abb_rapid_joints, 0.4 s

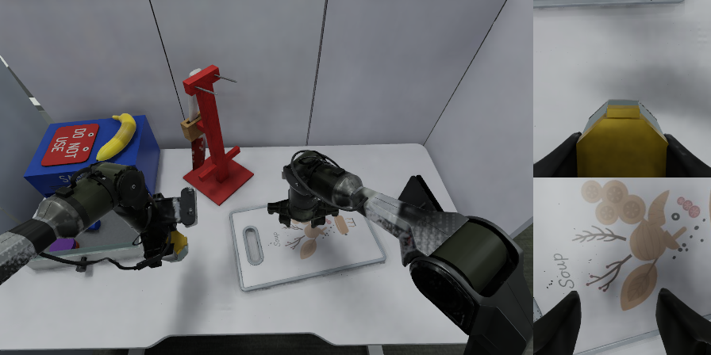R joints 38 114 -86 -8 64 44, 337 -80 100, 12 -5 -99, -7 -100 4, 48. L joints -17 85 -61 -6 65 64, 260 196 147, 4 -11 -99, -98 -18 -2, 52. Camera -11 -10 699, 63 2 -78, 1 -100 -2
T_ROB_R: MoveAbsJ [38.1,113.9,-86.2,-8.0,64.4,44.2], vmax, fine, tool0;
T_ROB_R: g_MoveTo 48.2;
T_ROB_L: MoveAbsJ [-17.2,84.6,-60.5,-5.6,64.9,64.1], vmax, fine, tool0;
T_ROB_L: g_MoveTo 51.8;

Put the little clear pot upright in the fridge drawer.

T_ROB_R: MoveAbsJ [46.8,121.1,-94.6,-7.9,64.3,44.3], vmax, fine, tool0;
T_ROB_R: g_MoveTo 49.6;
T_ROB_L: MoveAbsJ [-5.1,83.1,-60.6,-6.2,65.2,61.9], vmax, fine, tool0;
T_ROB_L: g_MoveTo 45.4;
